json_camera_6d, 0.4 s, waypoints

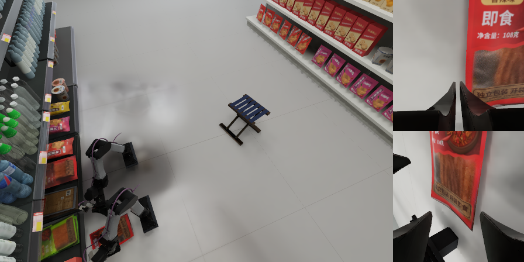R -589 562 1314, 17 99 0, -31 5 95, 62. L -495 722 1203, -33 62 71, -50 -75 43, 5. Camera 1386, 0 -60 -80
{"right": {"position": [-0.589, 0.562, 1.314], "rotation": [-0.935, 0.159, -0.316, -0.313, 0.049, 0.949], "gripper": 0.062}, "left": {"position": [-0.495, 0.722, 1.203], "rotation": [-0.802, 0.218, -0.556, -0.500, -0.754, 0.426], "gripper": 0.005}}

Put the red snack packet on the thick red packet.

{"right": {"position": [-0.583, 0.593, 1.337], "rotation": [-0.938, 0.164, -0.304, -0.304, 0.025, 0.952], "gripper": 0.062}, "left": {"position": [-0.480, 0.729, 1.231], "rotation": [-0.824, 0.248, -0.509, -0.494, -0.755, 0.431], "gripper": 0.004}}
